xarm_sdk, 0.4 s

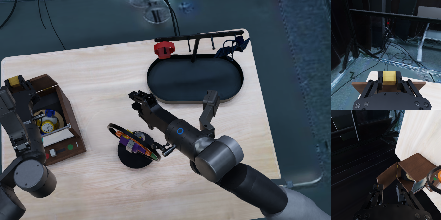R 412 29 286, 69 57 -46, -50 -9 -86, 25. L 497 305 282, 94 24 -24, 24 -97 -1, 24. Camera 120 -1 1121, 30 -4 -95, -13 -99 0
right.set_servo_cartesian([411.6, 28.9, 286.4, -118.1, 12.8, -57.3])
right.set_gripper_position(297)
left.set_servo_cartesian([497.0, 304.6, 281.9, -178.1, -76.4, 12.1])
left.set_gripper_position(283)

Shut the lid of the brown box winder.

right.set_servo_cartesian([411.8, 29.0, 286.6, -118.1, 12.8, -57.3])
right.set_gripper_position(308)
left.set_servo_cartesian([447.6, 292.2, 262.8, -176.6, -79.5, 10.6])
left.set_gripper_position(234)
